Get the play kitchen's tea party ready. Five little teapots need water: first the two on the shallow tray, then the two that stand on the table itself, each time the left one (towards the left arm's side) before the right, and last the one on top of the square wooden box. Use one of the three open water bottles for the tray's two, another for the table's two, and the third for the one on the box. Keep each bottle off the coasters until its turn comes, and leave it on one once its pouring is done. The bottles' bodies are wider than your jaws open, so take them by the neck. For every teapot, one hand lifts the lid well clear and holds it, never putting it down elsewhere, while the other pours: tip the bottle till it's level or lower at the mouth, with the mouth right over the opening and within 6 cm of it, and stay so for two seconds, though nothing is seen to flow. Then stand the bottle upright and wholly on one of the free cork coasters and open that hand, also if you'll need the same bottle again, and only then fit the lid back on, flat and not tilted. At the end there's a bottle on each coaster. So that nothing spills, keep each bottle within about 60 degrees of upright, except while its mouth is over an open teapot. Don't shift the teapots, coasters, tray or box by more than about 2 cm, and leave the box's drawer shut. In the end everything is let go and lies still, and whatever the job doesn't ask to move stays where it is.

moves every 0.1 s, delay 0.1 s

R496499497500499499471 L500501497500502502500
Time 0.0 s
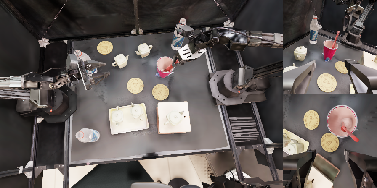C572 R540680346457590501421463452053 L460672337591520537459522589053

R491499494500498498471 L499502495499504504500
R478497485500495495483 L497503486499509508500
R465493479501492494500 L494502481499512511500
R450494470504489492500 L490499471500519513500
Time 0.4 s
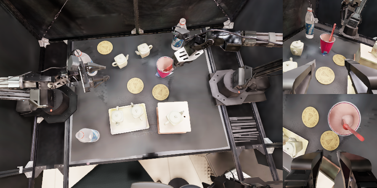C572 R536681343463593499420467450025 L459676333592528528465520592053

R440497464507487491500 L486497463501524513500
R433499458510486492500 L480495454502529511500
R430500456513487494500 L477493449501532508500
R429502455515489497500 L473491445502535505500
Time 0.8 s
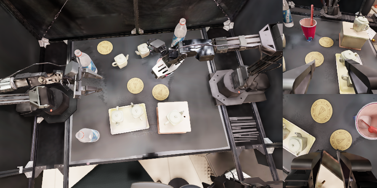C572 R517683330475597502425482437025 L452678319590544501493512599053

R429502454517491501500 L471489443503536502500
R431503454518493505500 L469487442503537498500
R432503453519494508500 L467487442502537495500
R433505453518495513500 L466487445501536492500
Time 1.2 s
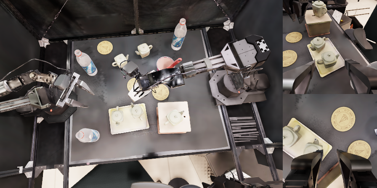C572 R493689314476595519431498427025 L441678298579550464537508592053

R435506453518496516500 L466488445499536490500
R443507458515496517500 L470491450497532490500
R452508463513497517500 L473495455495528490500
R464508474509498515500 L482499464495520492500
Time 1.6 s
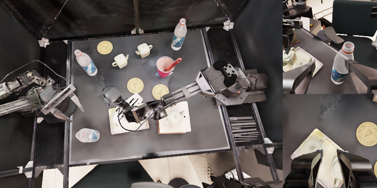C572 R473698298463586536435504424025 L430675281563543435572500569053

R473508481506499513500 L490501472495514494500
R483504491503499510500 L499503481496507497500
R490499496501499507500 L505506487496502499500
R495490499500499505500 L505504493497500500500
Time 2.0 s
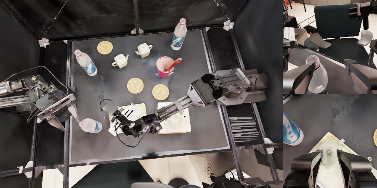C572 R466707292454579541435503424025 L427677272553537424583497556053

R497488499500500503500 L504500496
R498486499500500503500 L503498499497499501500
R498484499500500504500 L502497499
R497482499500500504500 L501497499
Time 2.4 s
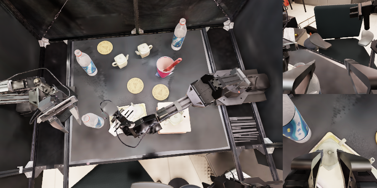C572 R466709292454578542436503424025 L428678271554537424582497557053

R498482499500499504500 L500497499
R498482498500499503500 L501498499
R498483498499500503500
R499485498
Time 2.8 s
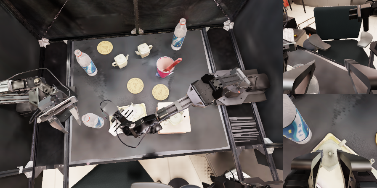C572 R465708292453578542436503423025 L428678270553536423582498556053

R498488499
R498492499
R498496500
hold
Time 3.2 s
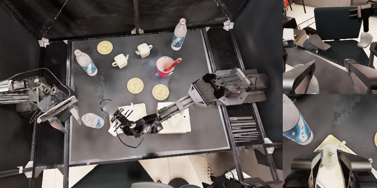C572 R465705292452577542436501423025 L428678270553535423582499557053

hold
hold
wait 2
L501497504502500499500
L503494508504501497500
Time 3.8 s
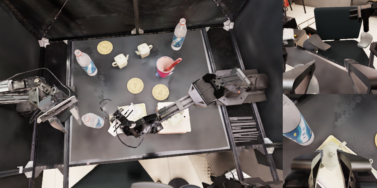C572 R465705292451577541436500423025 L428678270553536423582499557053

L507489520506501495500
L509484529507501495500
L508485537505500497500
L505488538503500500500
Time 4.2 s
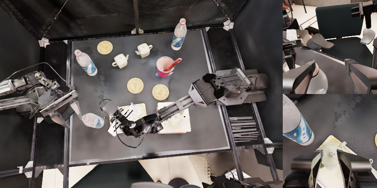C572 R465705291451577541436500423025 L430675277554538425583492555053

L502494535499499502500
L499499530496499504500
L501506519495498504500
L504512510495498504500
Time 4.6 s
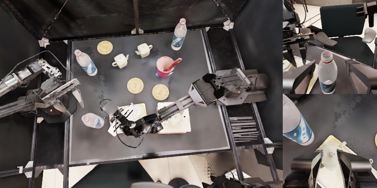C572 R465705291451577541436500423025 L431674289554537425582496557053

L505512498497500502500
L505511492499501500500
L502506491
L500502495
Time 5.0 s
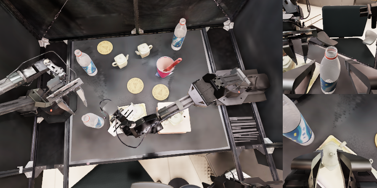C572 R465705291451577541436500423025 L433677289554536424581500558053

L499501498
hold
L499500499
L498500498
L498500498
hold
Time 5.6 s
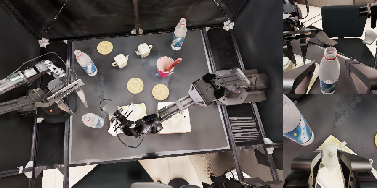C572 R465705291451577541436500423025 L433678289554536424582499558053

hold
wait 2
R500505501 L502502497
R499508502 L505503493
R500514503 L510506487
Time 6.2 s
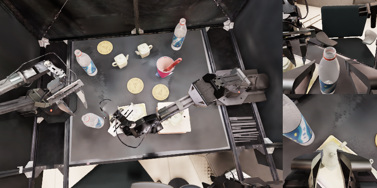C572 R465704291451577541436500423025 L433678288554536424582499557053

R501519503 L513508483
R502520504 L512507483
R502520504 L511507486
R502517504 L509505491
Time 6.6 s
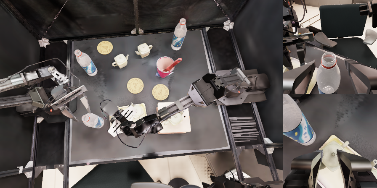C572 R464707291450576540436498423025 L437680282553536423583497556053

R503515504 L508504493
R503512504 L505502496
R503512504 L503501499
R503512504 L502501501
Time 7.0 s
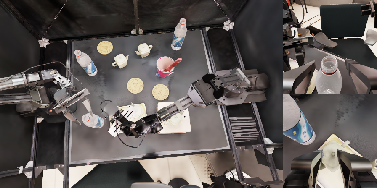C572 R464708291450577540436498423025 L439682280554536424582497557053

R503512504
R502508503 L502500501
R501505502
R500502502
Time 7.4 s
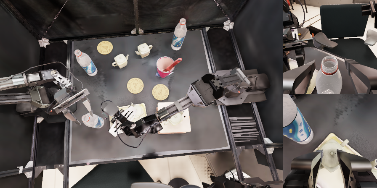C572 R465710292451577541436500423025 L439682280554536424582498557053

hold
hold
hold
hold
R500500499500500500475 L500500500500500500460
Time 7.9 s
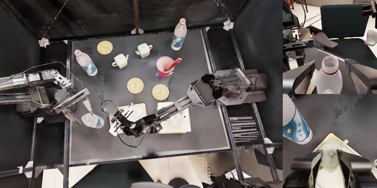C572 R465711292451577541436500423025 L439682280554536424582498557053

R500500499500500500475 L500499500500500500460
R500499499500500500488 L500500500500500500461
R501501499500500500495 L500499500500500500466
R500500498500500500495 L500499500500500499466
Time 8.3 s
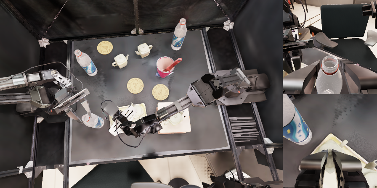C572 R465711292451577542436501423006 L439682280554536424582499557035

R501501499500500500495 L500500500500500500466
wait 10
R500495500 L500495500
R500491500 L500490500
R500481500 L500481500
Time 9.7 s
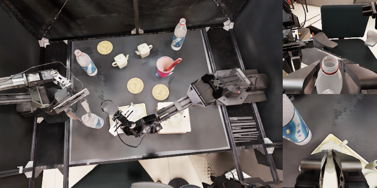C572 R465711292451577542435501424006 L439681280554536424582500558035

R498471499 L500474500
R501466498499501501495 L505476502500499503490
R505466497 L510480504498497507490
R519469492499503499495 L521485508496493516490
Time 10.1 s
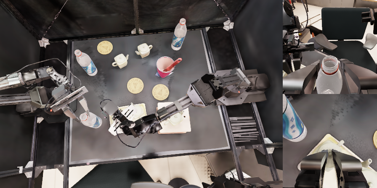C572 R466707293455578543435504424006 L440674280554537424581503559035

R531467486499504498495 L531488512494489523490
R545468476499503499495 L542497514494488528490
R551469468 L548504515495487530490
R547466466499496505495 L547513514497490529490
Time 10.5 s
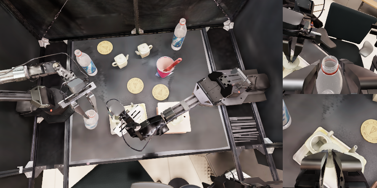C572 R477702290460579546431507428006 L450672284550546427567533567035

R541468468499494507495 L543519511499493528490
R527472477499494507495 L531523508499497525490
R518477484499495506495 L521524505499500523490
R508483493499497504495 L508525502496501525490
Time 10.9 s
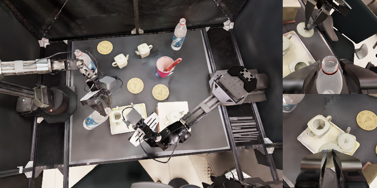C572 R490695281454578544434503425006 L463681287537560429543557570035

R503486496499499503495 L500527500493502529490
R501488497499499503495 L497528499491502532490
R500488497 L498528500490501533490
R500488496499499503495 L498527500490501533490
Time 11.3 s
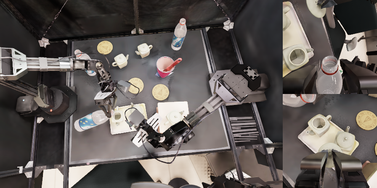C572 R492695281453577543435503424006 L463692287512561422517576563035

R501488496 L498527502490501532490
R501490496 L499524503491501529490
R501494497 L500521503492501525490
R500498499 L501513503495500517490
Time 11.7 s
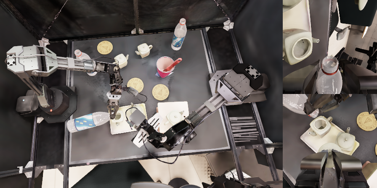C572 R492692280451576542435501424006 L462702286488551415484584552035

L501507503497500511490
L501501503499500504490
L501497503
L501495504
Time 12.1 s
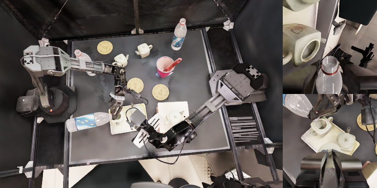C572 R492692280451576542435500424006 L461706286481544412471583548035

L501495504
L502495503
L501495503
L501495503
L501496502
L501497501
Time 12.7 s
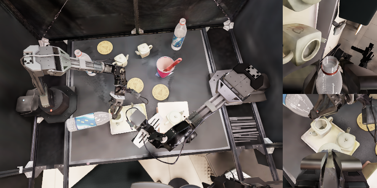C572 R492692280451576542435500424006 L461706287481544412471583548035

L501497500
hold
hold
hold
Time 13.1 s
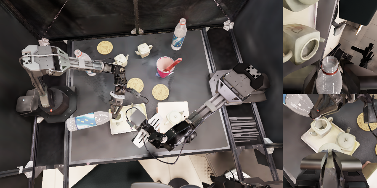C572 R492692280451576542435500424006 L462705287482545413472583548035

hold
hold
hold
hold
hold
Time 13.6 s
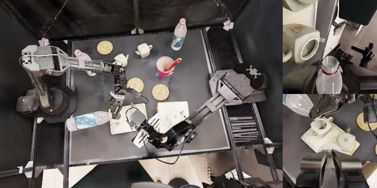C572 R492692280451576542435500424006 L462705287482545413472583548035

hold
hold
hold
hold
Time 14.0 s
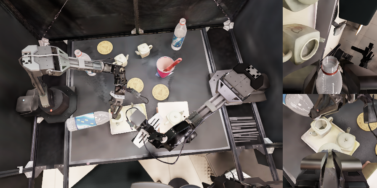C572 R492692280451576542435500424006 L462705287482545413472583548035

hold
hold
hold
hold
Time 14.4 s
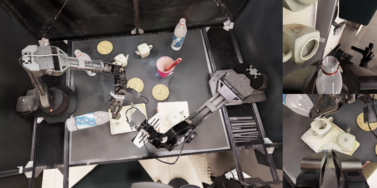C572 R492692280451576542435500424006 L462705287482545413472583548035

hold
hold
hold
hold
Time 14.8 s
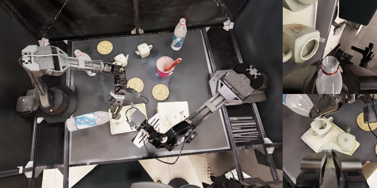C572 R492692280451576542435500424006 L462705287482545413472583548035

L500497500501500497490
L500494501501500494490
L501486501504500487490
L500480501506500481490
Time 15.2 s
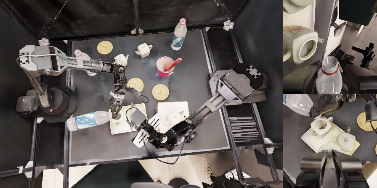C572 R492692280451576542435500424006 L462703287484547413477584550035

L500474500509500473490
L500471500510500468490
L500470500511499466490
L500470500511499466490
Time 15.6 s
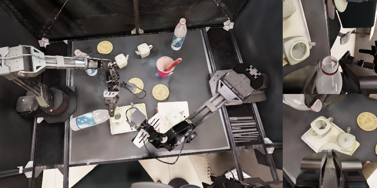C572 R492692280451576542435500424006 L463693288503559419507580559035

L502473498509499468490
L504475496508499471490
L502481499507499478490
L498486503507500483490
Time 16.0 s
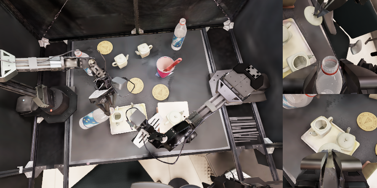C572 R492692280451576542435500424006 L464683288528563427536563568035

L493493514510502489490
L489499524513503493490
R493500503 L495503535516503495490
R488501505500500499495 L501504541517504495490
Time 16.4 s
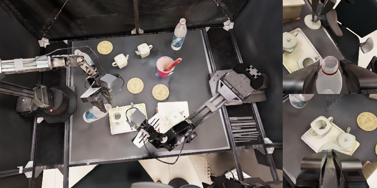C572 R492692280451576542435500424006 L462679292535567435548547574035

R470503513500501498495 L516501541515505494490
R455508520501502498495 L527498540513505492490
R444514529 L545495538508504489490
R440517531500502500495 L557493537505503486490
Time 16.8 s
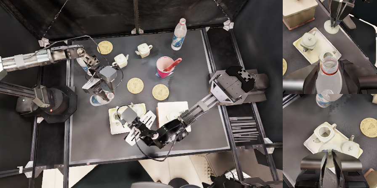C572 R482691283451577542436501423006 L466678305538574445558527576035

R450521526499500501495 L571490534501502483490
R461524520 L578488530498501481490
R477523510 L582488526495499479490
R488523502 L583487523493498478490
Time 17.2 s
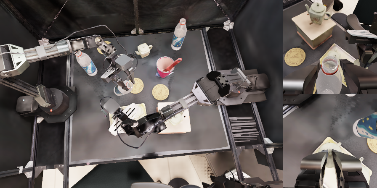C572 R467697292452577542435501424006 L489674316551566444567511574035

R494516499 L578491520492497480490
R497510499 L573493517491496481490
R498509500 L559497514492496485490
R499509501 L548500510493495488490
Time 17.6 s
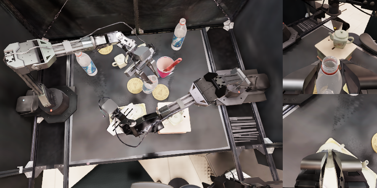C572 R465699292451576541436500423006 L515671321565547441567500574035

R499509501 L531508507495496492490
R499509501 L520515504496497495490
R499508501 L511518500497499498490
R499505501 L506519499
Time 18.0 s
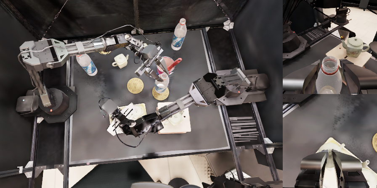C572 R465701292451577542436500423006 L525673324572537441564496577035

L502515498
L501511498
R499498500 L501507498
L501506498
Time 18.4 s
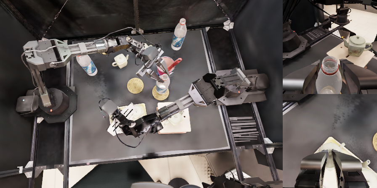C572 R465702292451577542436501423006 L525676325572536441564496577035

L501506498
L501506498
L501505498
L500503499
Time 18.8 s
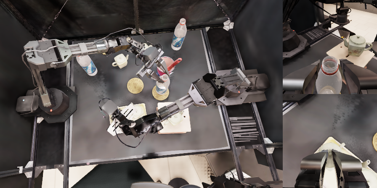C572 R465702292451577542436501423006 L526677324572536441564497577035

L500502499
hold
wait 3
L501503501
L501506502500500501490
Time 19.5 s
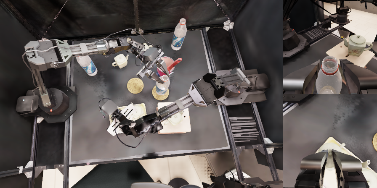C572 R465702292451577542436501423006 L526678324572536441564498577035

L501508502
L501508502
L500504501
L500502501
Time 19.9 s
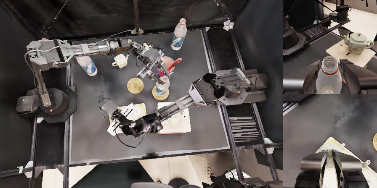C572 R465702292451577542436501423006 L526680324572537441564499577035

hold
hold
L500499501500500500519
L500499501500500500519
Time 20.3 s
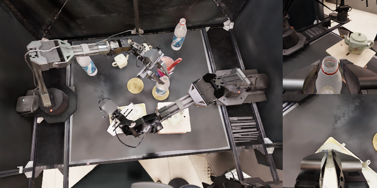C572 R465702292451577542436501423006 L526680324572537441564499577035

L500500501501500500517
hold
hold
hold
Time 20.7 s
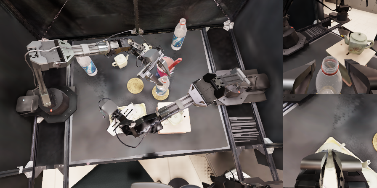C572 R465702292451577542436501423006 L526681324572537441564499577052

hold
R501507501
R501513502
R503518502
R503517502
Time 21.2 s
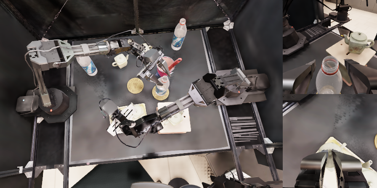C572 R464704292450576541436500423006 L526681324572537441564499577052

R503513502
R503509502
R503509502
R503511502
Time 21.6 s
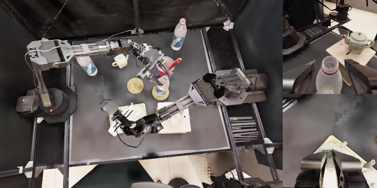C572 R465706292450576541436499423006 L526681324572537441564499577052

R503511502
R503512502
R503511502
R503511502
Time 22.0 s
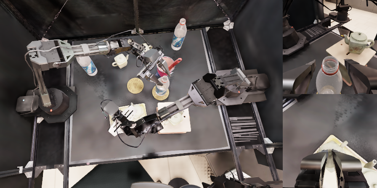C572 R464707292450576541436499423006 L526681324572537441564499577052

R503510502
R503509502
R503509502501500498518
R503508502501500499518
